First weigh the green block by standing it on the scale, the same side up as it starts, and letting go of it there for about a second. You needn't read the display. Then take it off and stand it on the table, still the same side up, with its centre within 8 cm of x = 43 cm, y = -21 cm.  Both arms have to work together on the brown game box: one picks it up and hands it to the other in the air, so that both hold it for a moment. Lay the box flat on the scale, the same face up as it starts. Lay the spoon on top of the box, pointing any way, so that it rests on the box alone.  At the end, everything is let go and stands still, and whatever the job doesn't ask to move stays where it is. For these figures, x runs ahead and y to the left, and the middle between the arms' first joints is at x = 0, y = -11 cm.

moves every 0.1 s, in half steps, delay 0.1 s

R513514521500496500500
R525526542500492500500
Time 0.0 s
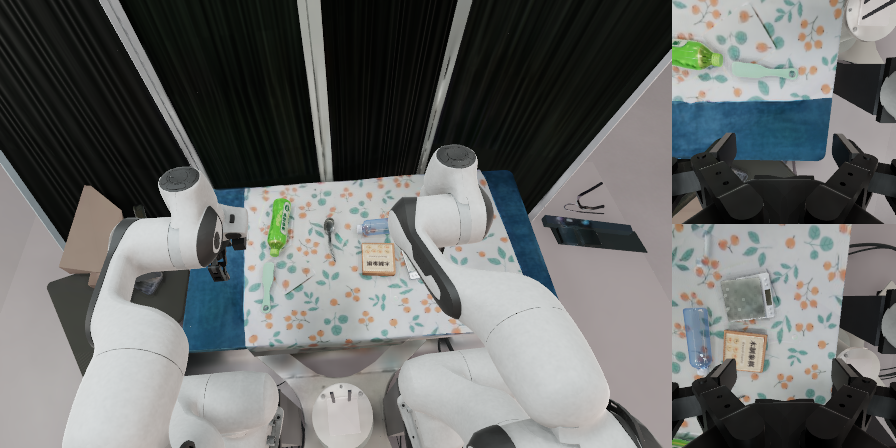C559 R555716369502600500509499400085e566631252 L430715358498600499509499400085e440631240

R538542565500488500500
R549554577498484500500
R554558586496484500500
R543548571496486498500
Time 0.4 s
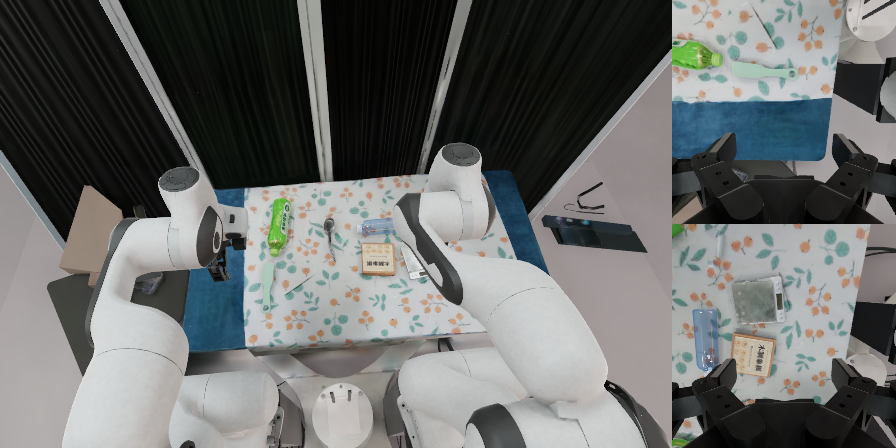C559 R558720376501600502515501401085e566628258 L430715358498600499509499400085e440631240

R543546573496486498500
R545546575496484498500
R551550582498484498500
R544542567498488498500
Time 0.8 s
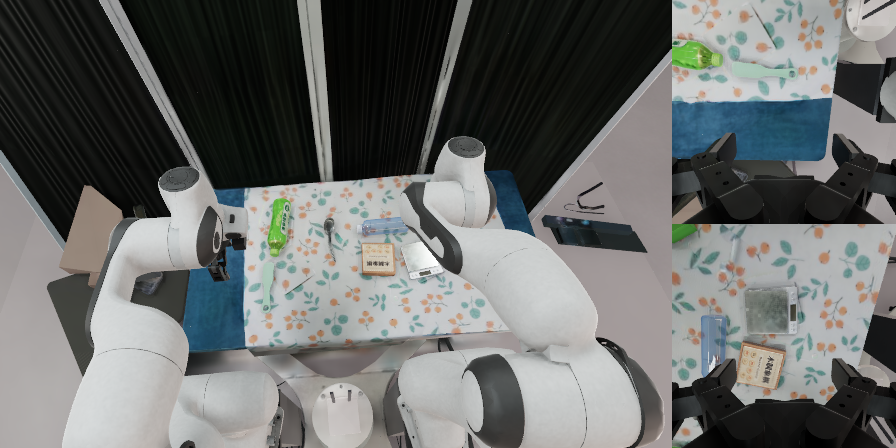C559 R563726385500600501521501402085e566625270 L430715358498600499509499400085e440631240

R545546571496486496500
R547550575496484496500
R551554584498484496500
R546546569498486498500
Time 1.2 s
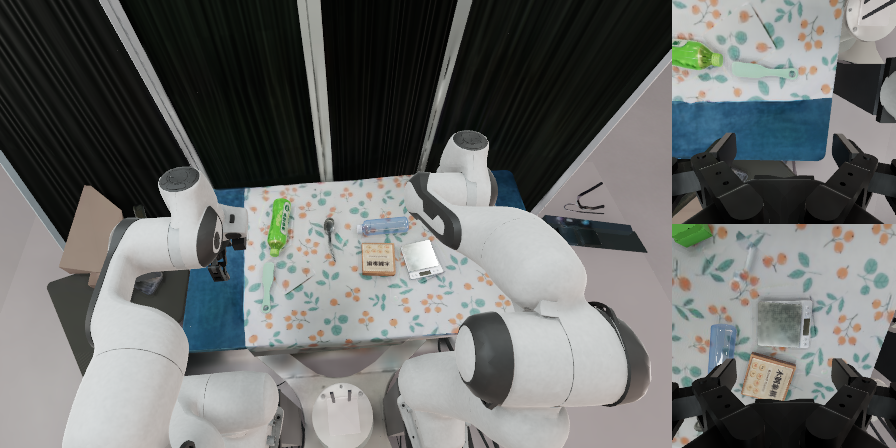C559 R568731394500600501527501404085e565623282 L430715358498600499509499400085e440631240

R545550571498486498500
R545550575498486498500
R549554583498484500500
R540546569498488500500
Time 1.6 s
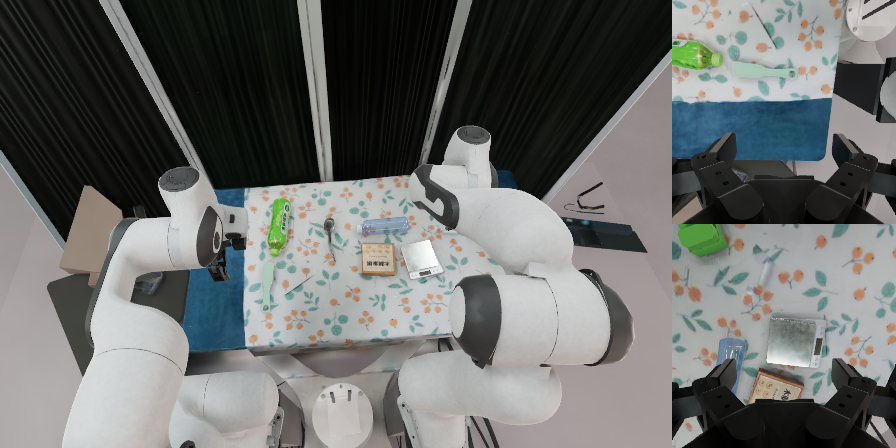C559 R574737403502600501533500406085e565623295 L430715358498600499509499400085e440631240

R539550573498488502500
R539552577498486502500
R543556583500484502500
R535548570500488502500
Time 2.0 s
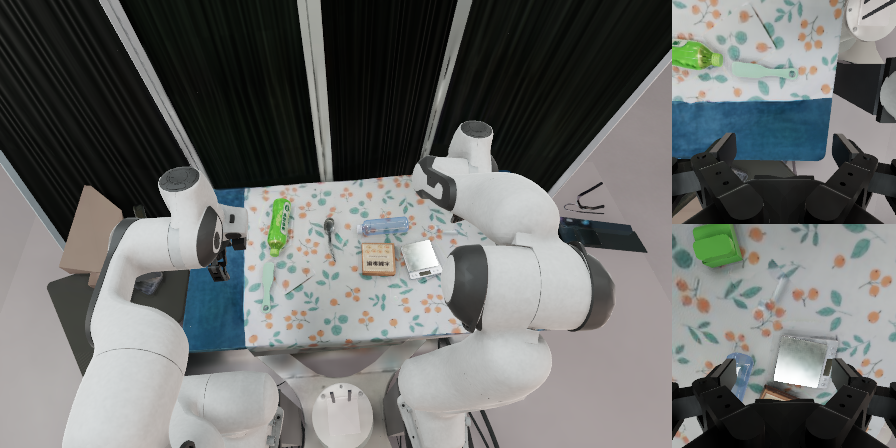C559 R580742412502600500540499408085e565625306 L430715358498600499509499400085e440631240

R539552573500488502500
R541554577500488502500
R544556585500486502500
R537548571500488502500
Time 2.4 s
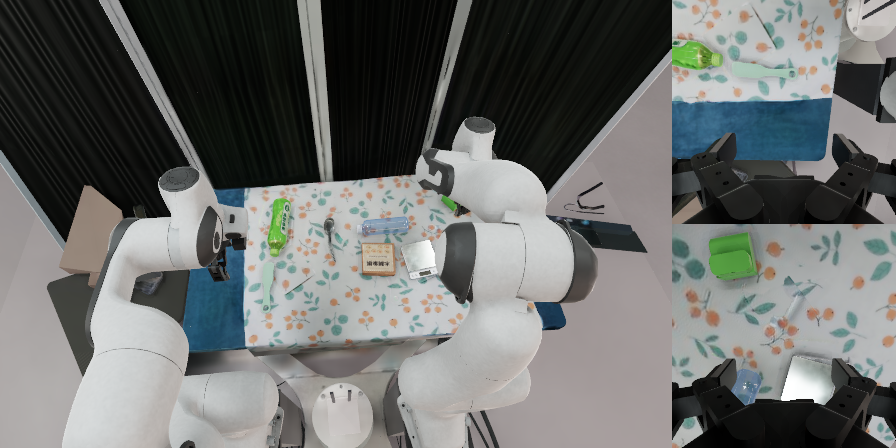C559 R585748421502600500545499411085e565629317 L430715358498600499509499400085e440631240

R539552575500488502500
R539554579500486504500
R542558587500486504500
R535550572500488502500
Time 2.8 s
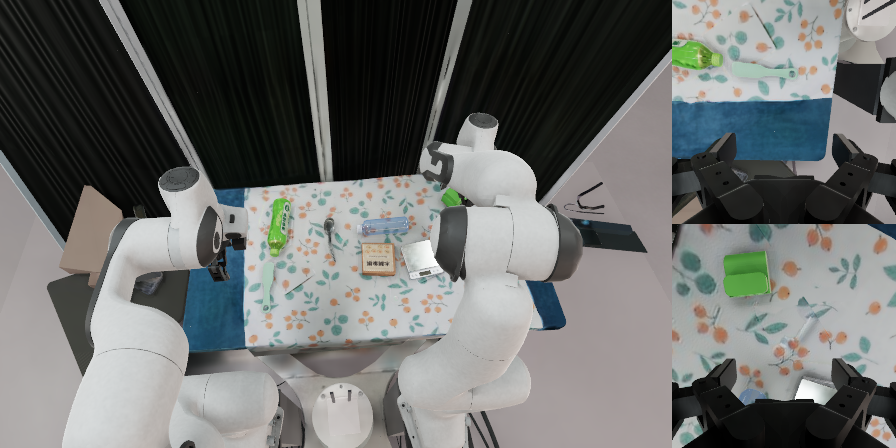C559 R591754429502600500551499414085e566634327 L430715358498600499509499400085e440631240

R533552572500488502500
R528550568500488504500
R526546568500488504500
R524542562500490504500
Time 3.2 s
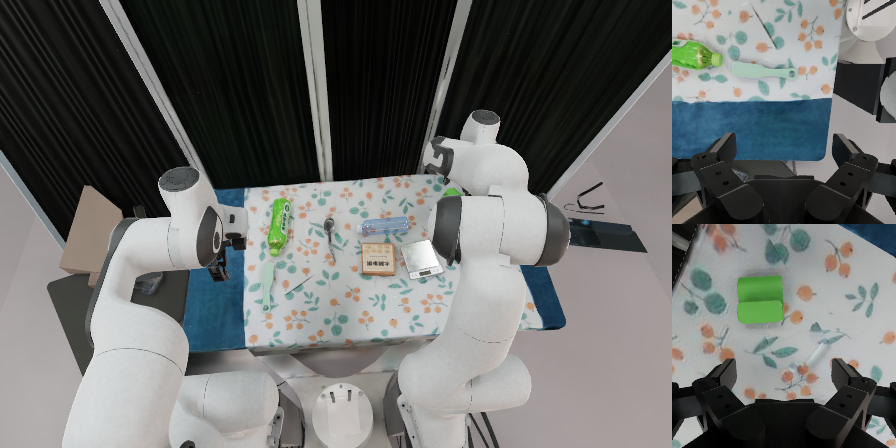C559 R596759438503600500556499417085e567640336 L430715358498600499509499400085e440631240

R521538553500492506500
R513532539498494506500
R510526533498494506500
R506522526498494506500
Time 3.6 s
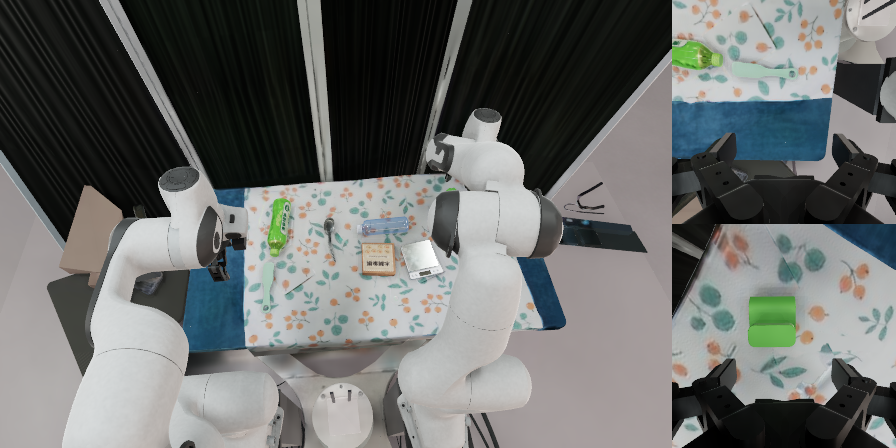C559 R600763444503600501559499419085e569645342 L430715358498600499509499400085e440631240

R504520524498496506500
R505520522498496506500
R505520520498496506500
R505522520496496506500
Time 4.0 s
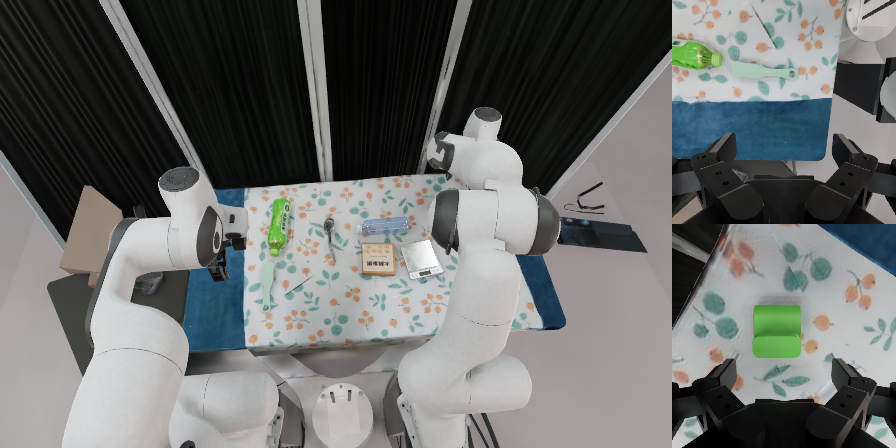C559 R601765447503600501560499420085e570647345 L430715358498600499509499400085e440631240

R503520518496496506500
R501516514496498506500
R497514510498498506500
R495512508498498506500
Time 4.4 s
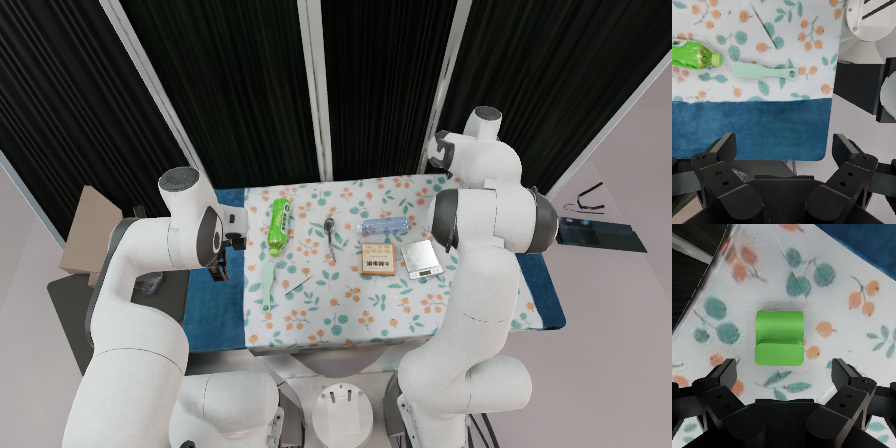C559 R602766449503600501561499421085e570649346 L430715358498600499509499400085e440631240

R496510506498498506500
R496510504498498506500
R498510504
R500508502
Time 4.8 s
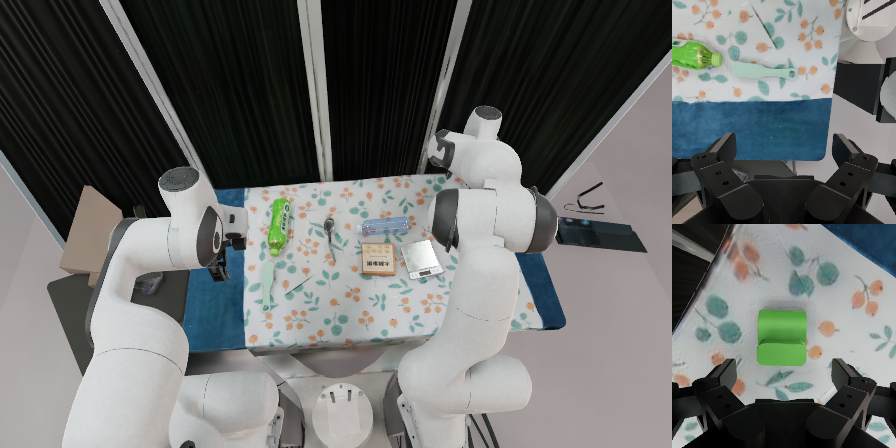C559 R602766449502600500561499421085e570650347 L430715358498600499509499400085e440631240

R500504502
hold
hold
hold
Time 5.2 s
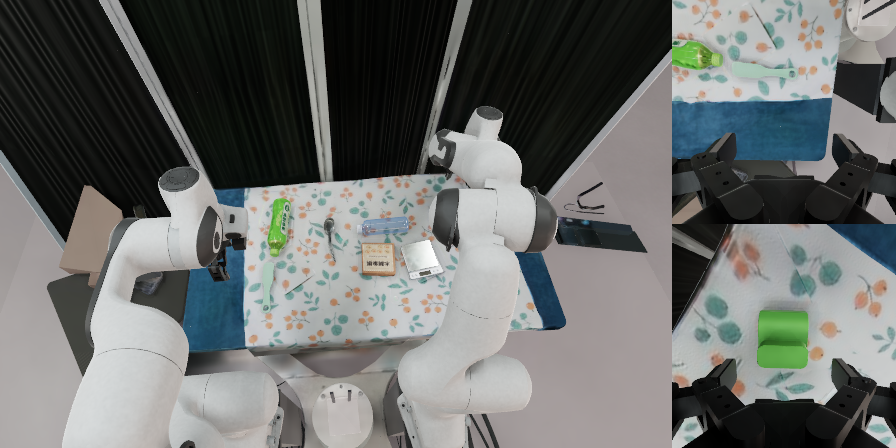C559 R602768450501600500562499421085e571651348 L430715358498600499509499400085e440631240

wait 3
R502516500500502500500
R504534502500504500500
R506556504
R507566509500506500500
R509556515502506498500
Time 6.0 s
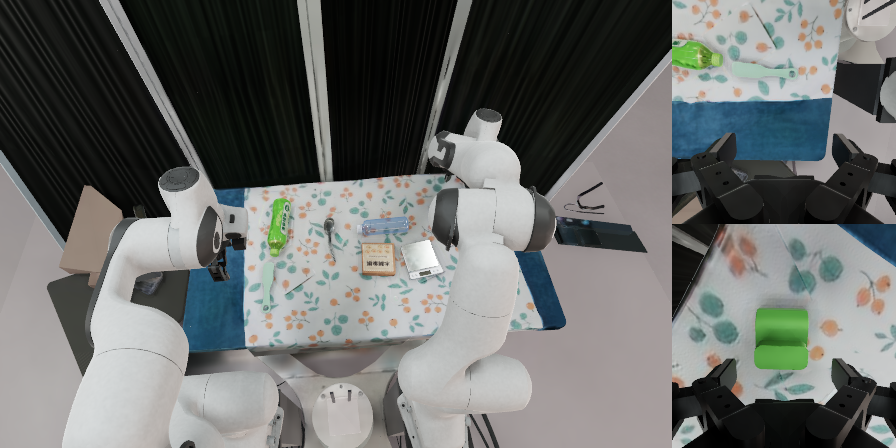C559 R601771449500600498561499421085e571653349 L430715358498600499509499400085e440631240

R509550519504504498500
R507542518506504496500
R505536518506504496500
R503532516506504498500
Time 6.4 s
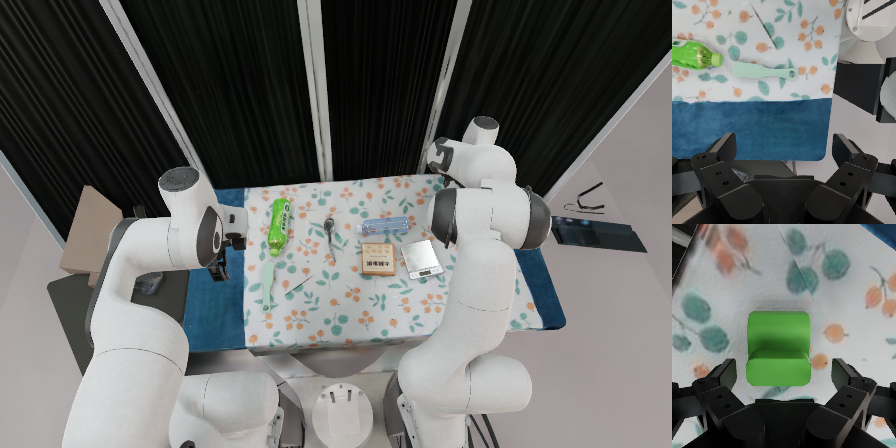C559 R602779449499600497560498420085e572656352 L430715358498600499509499400085e440631240

R503524516506504498500
R505520516506502498500
R505520514506502496500
R505522514508502497500
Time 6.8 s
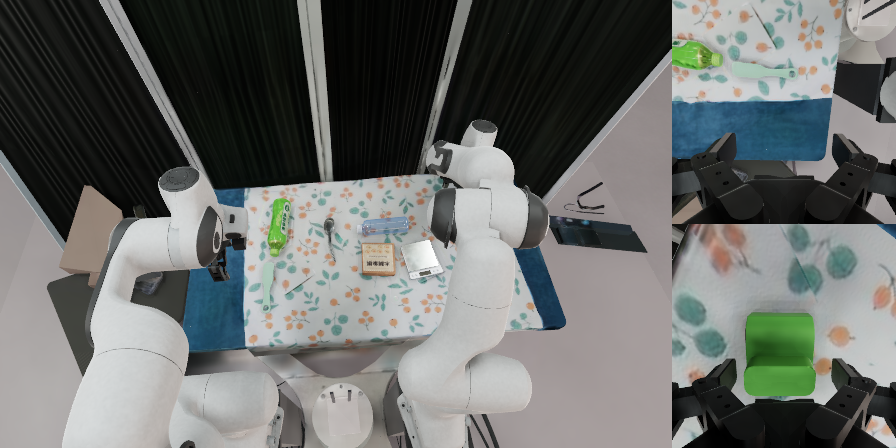C559 R602782449499600497560498420085e572658353 L430715358498600499509499400085e440631240

R505524514506502496500
R503522512506502496500
R505516512506502498500
R505510512506502498500
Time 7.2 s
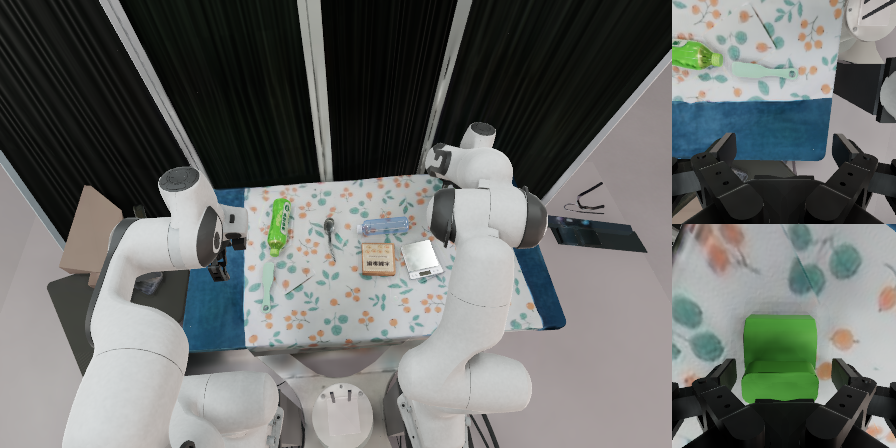C559 R602784449499600497560498420085e572660354 L430715358498600499509499400085e440631240

R505506514506502498460
R505504514506502496460
R503504512506502496460
R501504510504502498460
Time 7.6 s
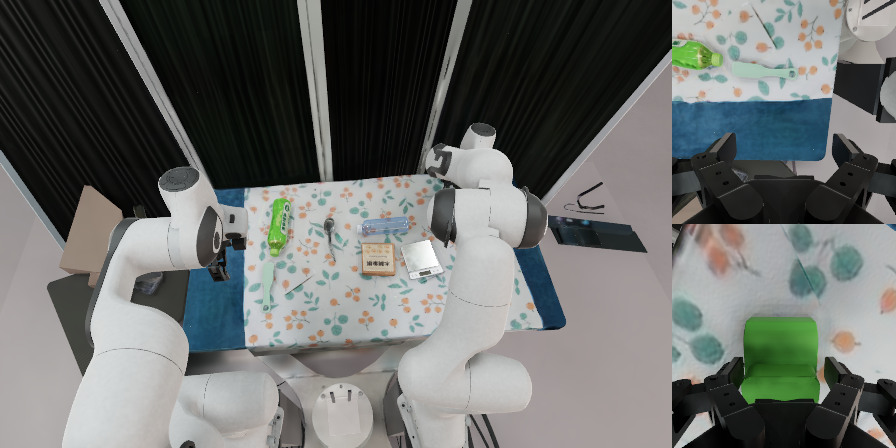C559 R602785450500600498560499420068e573660354 L430715358498600499509499400085e440631240

R502504504502502498460
R500504502502502498460
R500504502502502498460
R500504500500502500460
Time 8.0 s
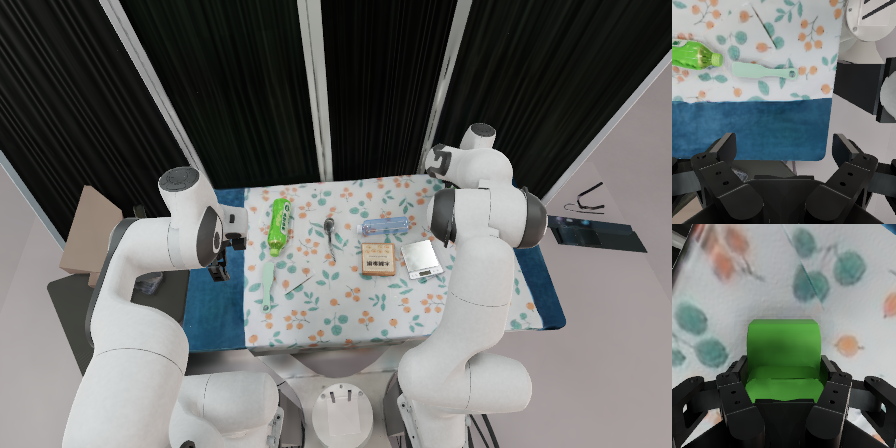C559 R602785451500600500560500420059e573660354 L430715358498600499509499400085e440631240

R500504498
R500504496
R500504496
R500504496
R500504496
R500504496
R500504496
R500504496
R500504496
R500504496
R498504496
R498504496
R498504496
R498504496
R498504496
R498504496
R500504496
R498478494
R497454492
R482440471500502500490
R467426448500504500490
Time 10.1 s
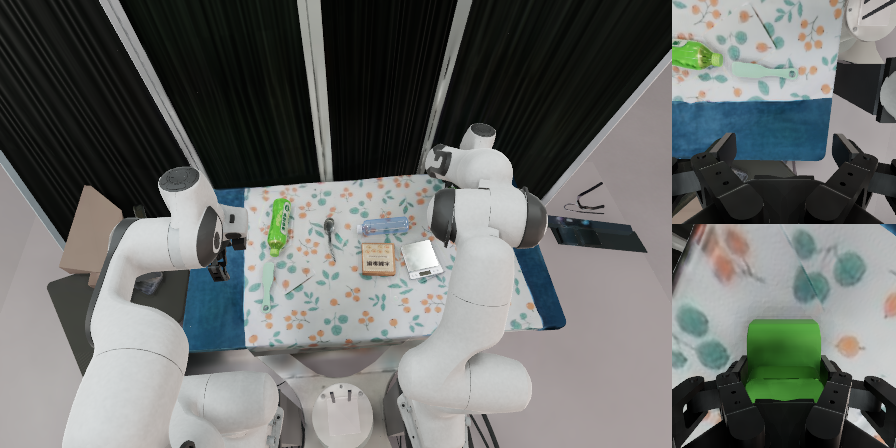C559 R602784451500600500559500419059e573659354 L430715358498600499509499400085e440631240

R455414429500506500490
R445418416500506498490
R440430408502506496490
R440442400502506496490
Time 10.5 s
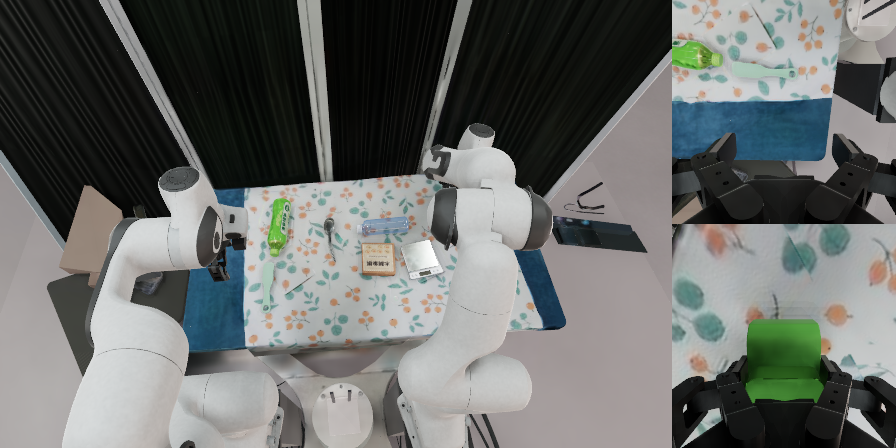C559 R597779444499600499556500417059e571652349 L430715358498600499509499400085e440631240

R445454394502506496490
R447460394502508496490
R451460395502508494490
R467462422502504494490
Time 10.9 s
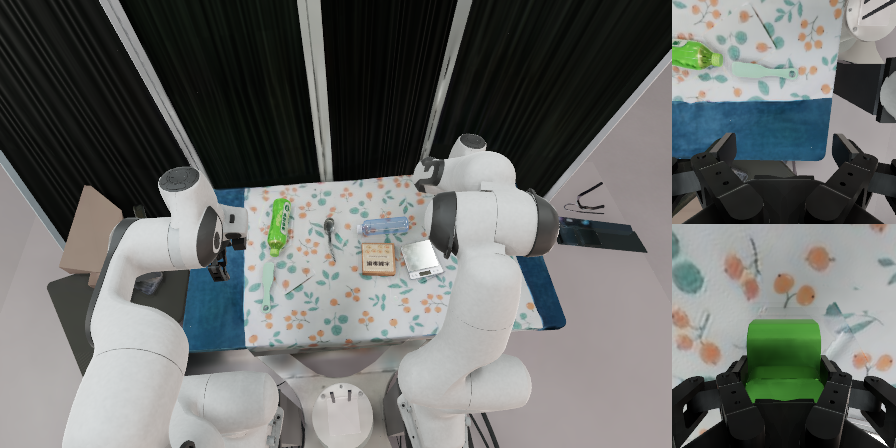C559 R588778432498600499552500415059e567644341 L430715358498600499509499400085e440631240

R465460422502504494490
R465462420502504496490
R458464411502506496490
R471464430504504496490
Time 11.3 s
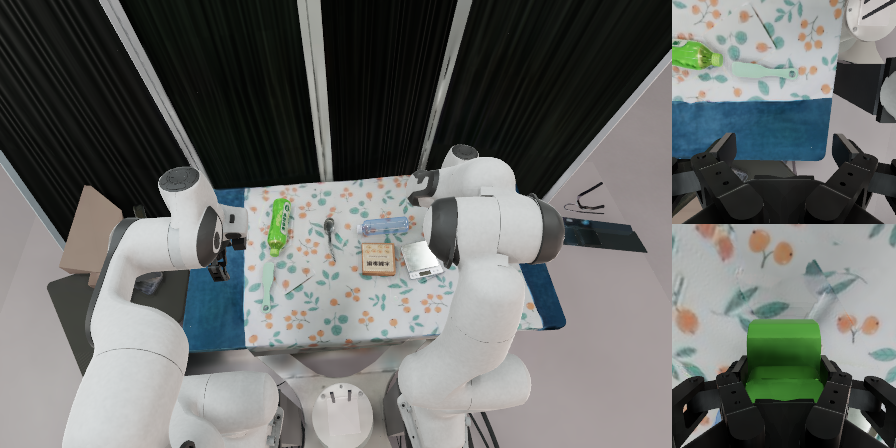C559 R581777422499600498549499413059e565639335 L430715358498600499509499400085e440631240

R467464428504504496490
R463466423504506496490
R458468413504506496490
R452470409504506496490
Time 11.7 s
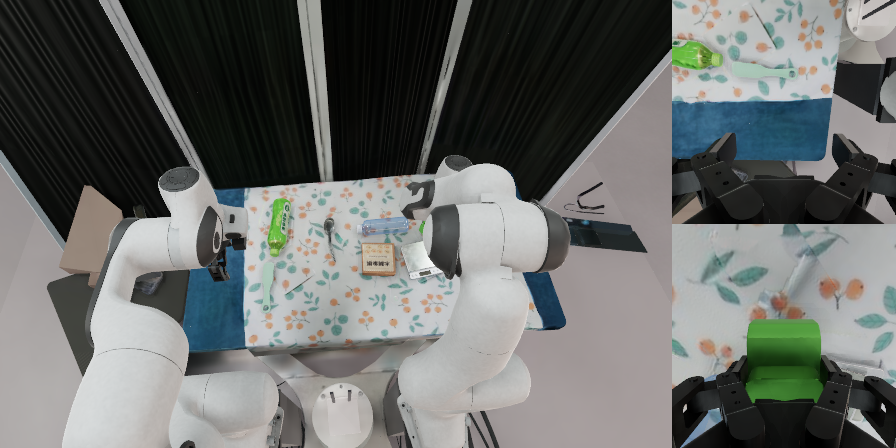C559 R575777412499600498546499411059e563635329 L430715358498600499509499400085e440631240

R454470411504506496490
R461470421504504496490
R468470434504504498490
R481472455
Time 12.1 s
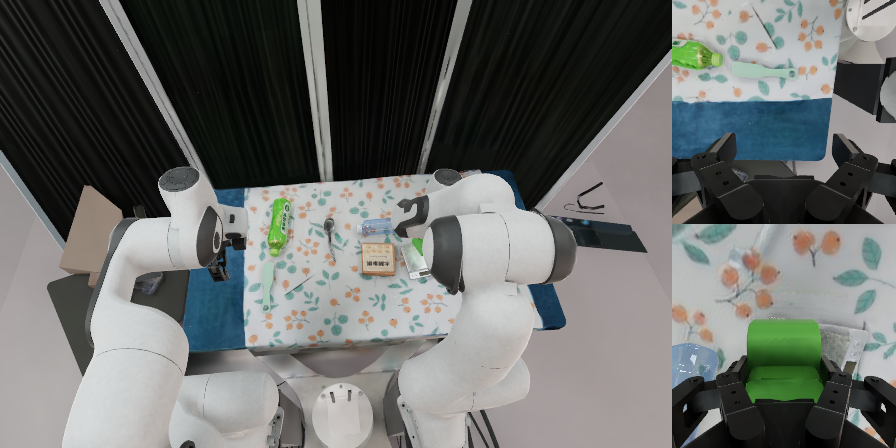C559 R568776401500600498543498410059e562631322 L430715358498600499509499400085e440631240

R490482469
R495492478
R495500482
R495502486
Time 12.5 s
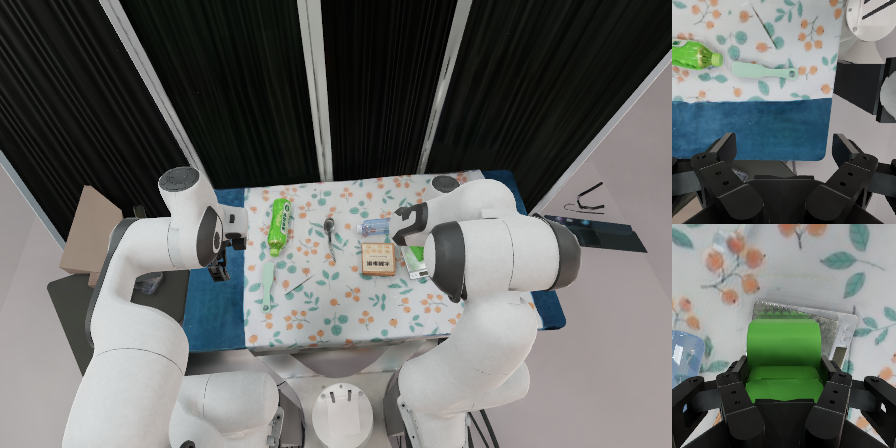C559 R566777397500600498542498409059e561630319 L430715358498600499509499400085e440631240

R493504487
R492502493
R492504495
R494506498
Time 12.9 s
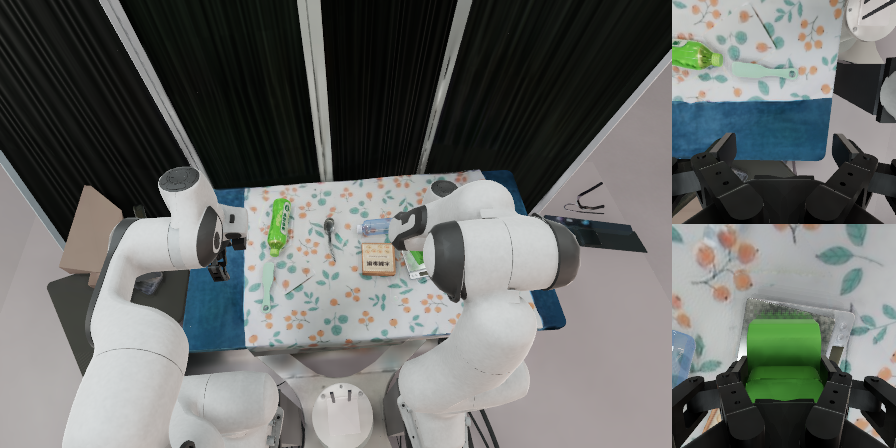C559 R566779395500600498542499409059e561630320 L430715358498600499509499400085e440631240

R494506500
R494502500
R494498502
R494496502
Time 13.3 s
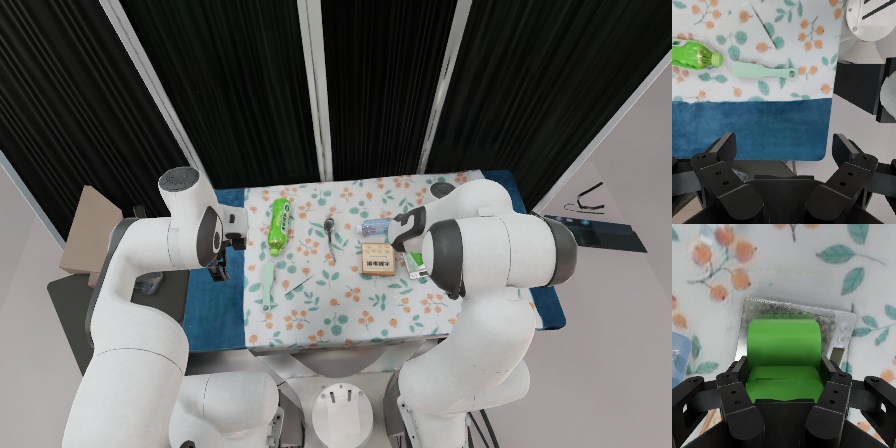C559 R566780395500600499542499409059e561630321 L430715358498600499509499400085e440631240

R494496502
R494496502
R494496502
R494496500
R496496498
R498496498
R500496496
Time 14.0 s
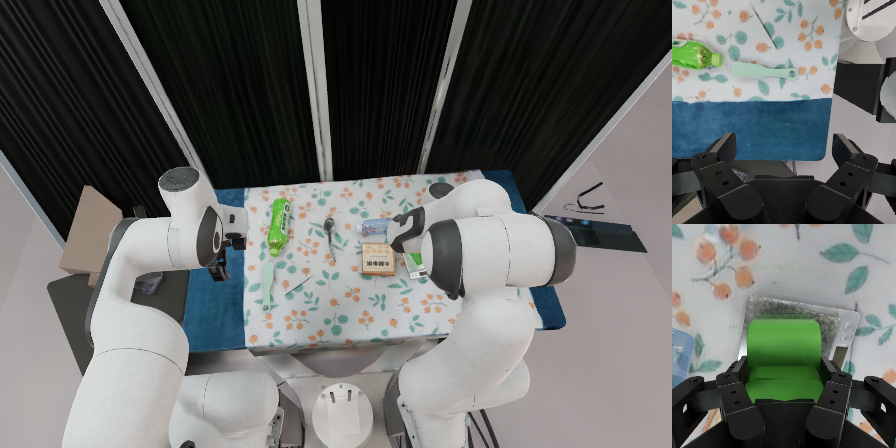C559 R565780395500600499543499410059e561630321 L430715358498600499509499400085e440631240

R500496496
R500496496
R500496496
R500496496
R500496496
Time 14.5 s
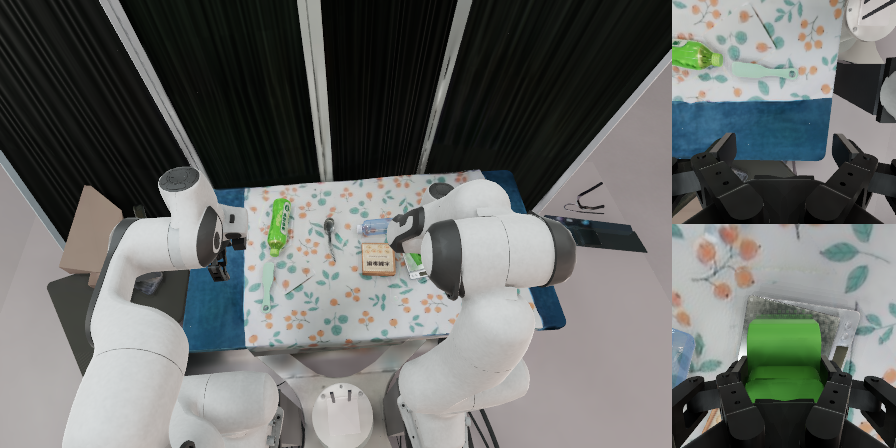C559 R565780395500600500542500409059e561630321 L430715358498600499509499400085e440631240

hold
hold
R502496502
R502496504
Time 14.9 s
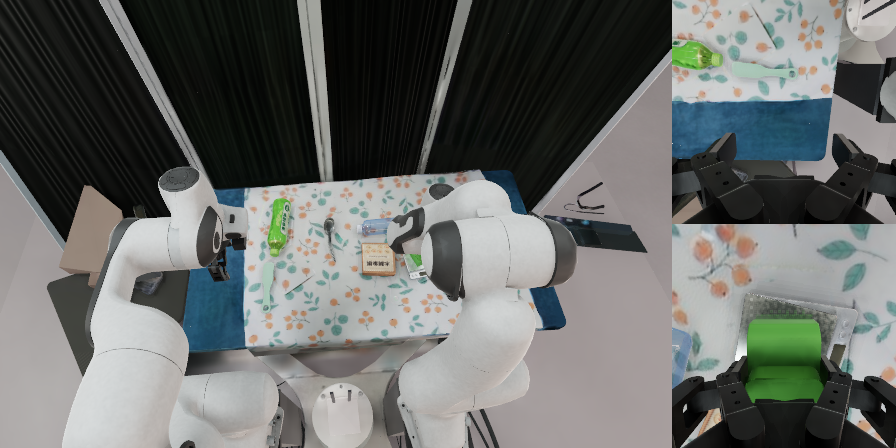C559 R565780394500600499542499409059e561630320 L430715358498600499509499400085e440631240

R502498504
hold
hold
hold
R500500502500500500526
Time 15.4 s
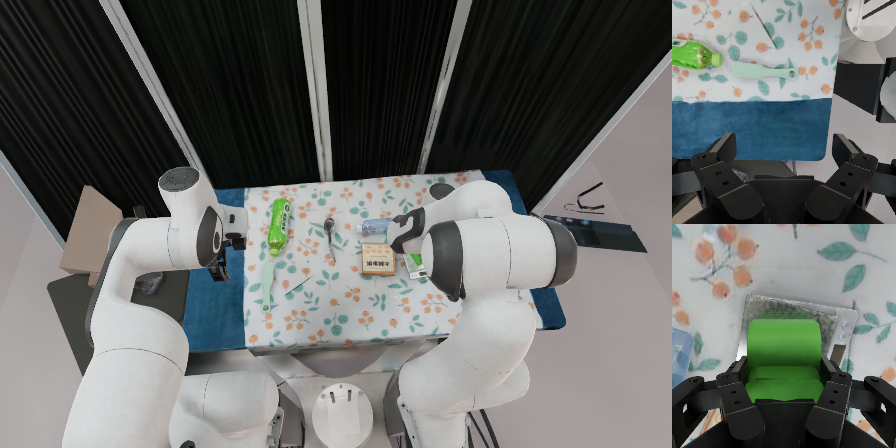C559 R565779395500600500542500409059e561630320 L430715358498600499509499400085e440631240

R500500502500500500526
R500500502500500500526
R500500502500500500519
R500500502500500500511
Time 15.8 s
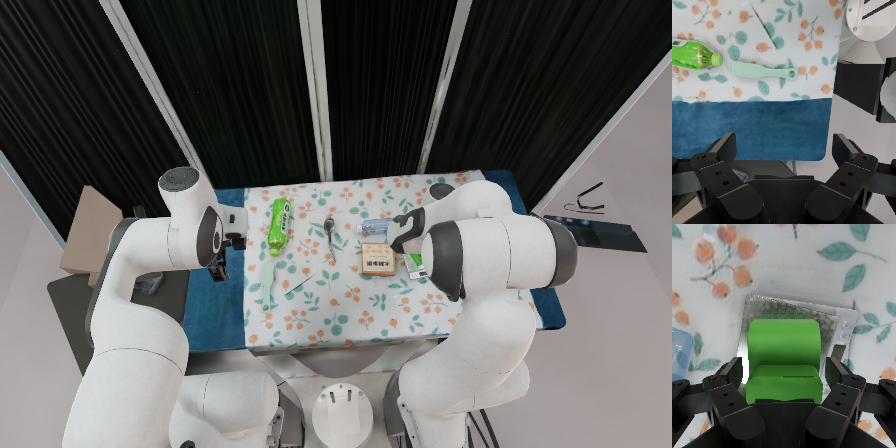C559 R565779395500600500542500409078e561630320 L430715358498600499509499400085e440631240

hold
hold
hold
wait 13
R500502500500500500460
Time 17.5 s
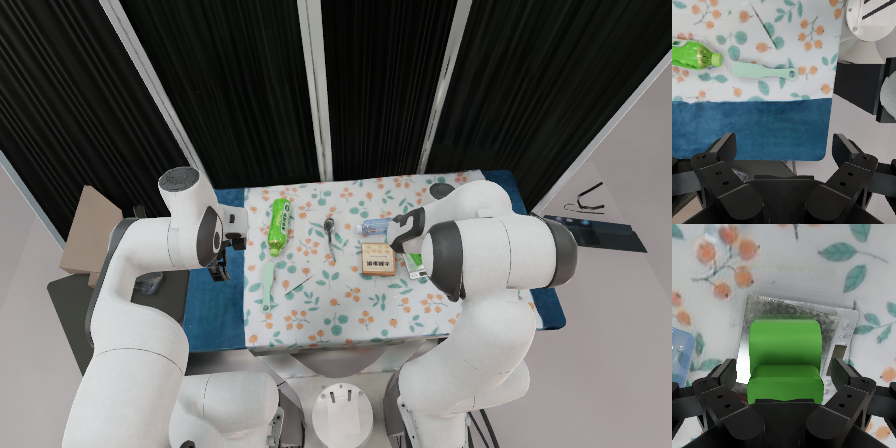C559 R565779395500600500542500409084e561630320 L430715358498600499509499400085e440631240

R500502500500500500460
R500502500500500500460
R500502500500500500460
R500502500500500500460
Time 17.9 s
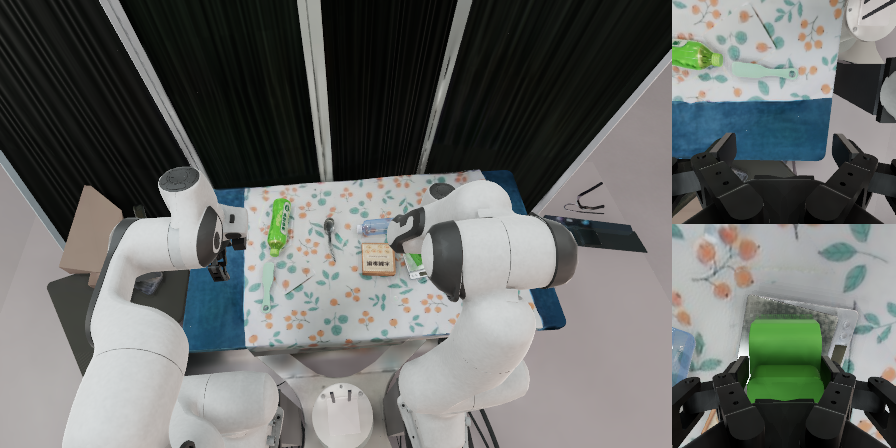C559 R565779395500600500542500409061e561630320 L430715358498600499509499400085e440631240

R500502498500500500460
R500502498500500500460
R500502498500500500460
hold
